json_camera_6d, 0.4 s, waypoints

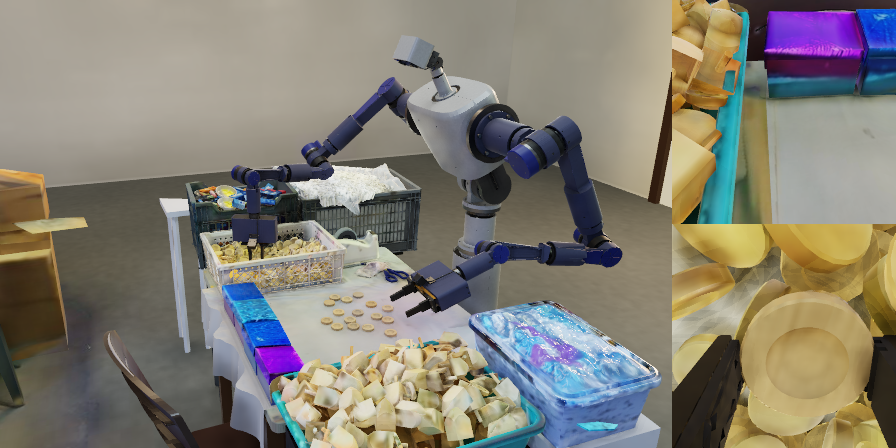R -274 115 2082, 0 94 34, -99 -5 13, 34. L 164 197 1484, -89 43 -18, -33 -31 89, 82. Camera 891, 0 -94 -34
{"right": {"position": [-0.274, 0.115, 2.082], "rotation": [-0.135, 0.340, -0.931, -0.991, -0.046, 0.127], "gripper": 0.034}, "left": {"position": [0.164, 0.197, 1.484], "rotation": [-0.330, -0.849, -0.413, -0.327, -0.308, 0.893], "gripper": 0.082}}

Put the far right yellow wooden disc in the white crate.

{"right": {"position": [-0.275, 0.115, 2.082], "rotation": [-0.135, 0.340, -0.931, -0.991, -0.047, 0.127], "gripper": 0.050}, "left": {"position": [0.164, 0.197, 1.484], "rotation": [-0.330, -0.848, -0.414, -0.327, -0.308, 0.893], "gripper": 0.082}}
